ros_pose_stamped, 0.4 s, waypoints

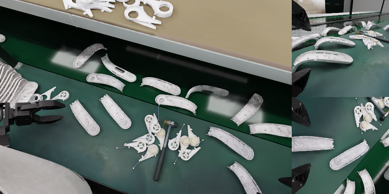R 236 -586 141, 25 24 -94, 71 -71 0, 85. L 255 185 90, 50 -72 -49, -36 34 -87, 85. Camera 146 -204 759, 38 13 -91, 33 -95 0
right_pose: {position: {x: 0.2359, y: -0.5856, z: 0.1407}, orientation: {x: -0.909, y: -0.378, z: -0.164, w: 0.066}}
right_gripper: {position: 0.0849}
left_pose: {position: {x: 0.2545, y: 0.1852, z: 0.0900}, orientation: {x: -0.300, y: 0.808, z: -0.490, w: 0.127}}
left_gripper: {position: 0.0847}

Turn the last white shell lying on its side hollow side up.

finished: true
